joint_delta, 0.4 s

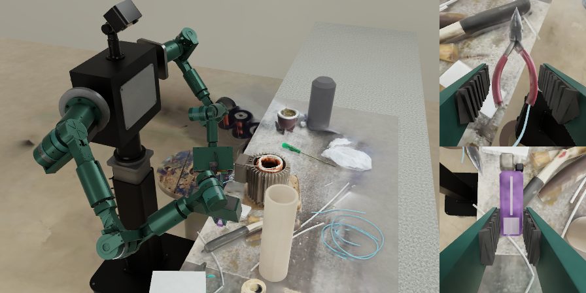R joints -49 51 76 -93 72 108 -49, 461 -280 140, -1 42 -91, 100 2 0, 23. L joints 37 101 -30 -82 -31 77 -21, 368 -101 93, 25 -59 -77, -91 -40 2, 50. Camera 787 -1179 1086, -28 77 -56, 94 34 0

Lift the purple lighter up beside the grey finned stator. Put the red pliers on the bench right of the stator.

R500500500500500500500477 L436548527777338331737458
